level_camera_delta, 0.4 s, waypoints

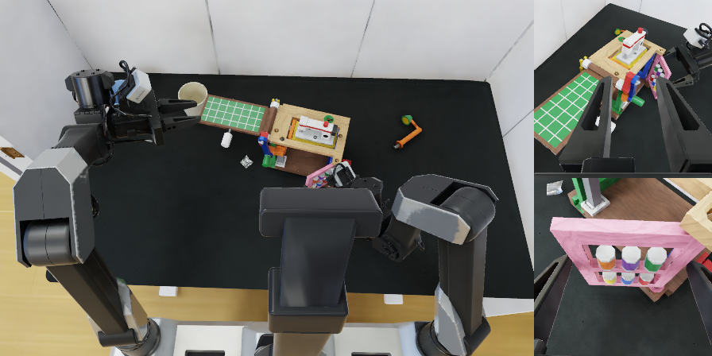R 130 870 362, -44 49 75, 86 0 50, 94. L -154 654 420, 94 18 28, 31 -17 -94, 37. Camera 968, -1 92 39, 100 1 0

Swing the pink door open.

R518481469500500500501 L500500500500500500501
